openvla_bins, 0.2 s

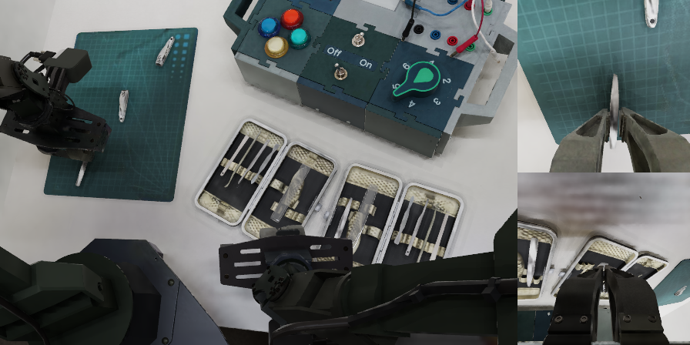R 27 84 678, -5 -16 99, -100 5 -5, 0. L -267 -27 783, 15 38 91, 96 18 -23, 6. Camera 712, -18 -29 -94

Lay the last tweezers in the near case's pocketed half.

128 128 128 128 128 128 0 126 125 118 128 128 128 10
